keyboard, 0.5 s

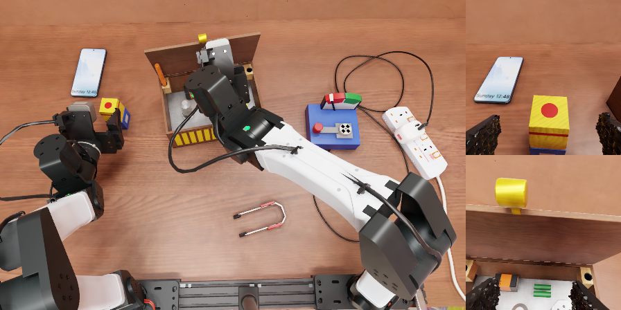R -35 578 383, -16 45 88, 98 -7 21, 55. L -304 668 328, 1 31 95, 100 -1 -1, 72. Camera 792, 0 95 32, 100 0 0

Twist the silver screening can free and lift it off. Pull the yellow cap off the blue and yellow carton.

R> d38 f77 s13 k19 l4 L> a5 f4 s4 k1 e1
